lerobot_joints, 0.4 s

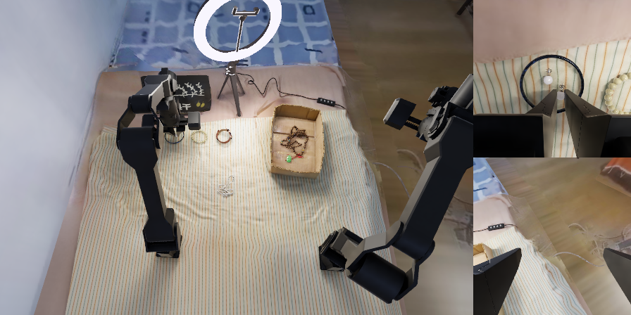R joints -31 66 77 -55 -1 -3, 271 -386 301, 63 -36 -69, -47 -88 3, 86. L joints 7 118 83 -54 0 -1, 376 278 20, 1 0 -100, 15 -99 0, 6. Camera -138 40 831, 47 2 -88, 7 -100 2
{"right_j1.pos": -30.5, "right_j2.pos": 65.6, "right_j3.pos": 77.0, "right_j4.pos": -55.0, "right_j5.pos": -0.6, "right_j6.pos": -2.6, "right_grip.pos": 100, "left_j1.pos": 7.2, "left_j2.pos": 117.9, "left_j3.pos": 82.7, "left_j4.pos": -54.5, "left_j5.pos": -0.1, "left_j6.pos": -1.1, "left_grip.pos": 6}

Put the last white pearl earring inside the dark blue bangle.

{"right_j1.pos": -30.5, "right_j2.pos": 65.6, "right_j3.pos": 77.0, "right_j4.pos": -55.0, "right_j5.pos": -0.6, "right_j6.pos": -2.6, "right_grip.pos": 100, "left_j1.pos": 7.3, "left_j2.pos": 118.4, "left_j3.pos": 82.0, "left_j4.pos": -53.2, "left_j5.pos": -0.1, "left_j6.pos": -1.3, "left_grip.pos": 22}
